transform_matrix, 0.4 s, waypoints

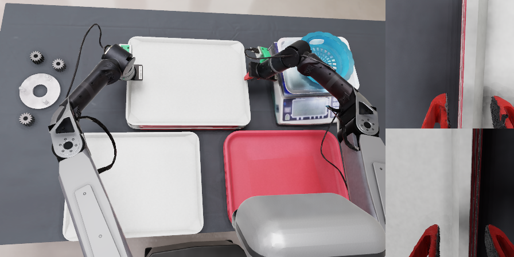R 618 -152 100, 12 26 -96, -3 -96 -27, 24. L 631 288 95, 27 -1 -96, -3 -100 0, 24. Camera 183 206 1010, 27 -14 -95, -7 -99 13
right matrix: 0.993 -0.032 0.116 0.618 -0.062 -0.962 0.264 -0.152 0.103 -0.270 -0.957 0.100; gripper: 0.024
left matrix: 0.963 -0.032 0.269 0.631 -0.031 -0.999 -0.008 0.288 0.269 0.000 -0.963 0.095; gripper: 0.024

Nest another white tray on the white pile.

right matrix: 0.993 -0.032 0.115 0.620 -0.062 -0.963 0.263 -0.149 0.102 -0.268 -0.958 0.090; gripper: 0.025
left matrix: 0.962 -0.033 0.271 0.635 -0.031 -0.999 -0.009 0.290 0.272 0.000 -0.962 0.090; gripper: 0.025
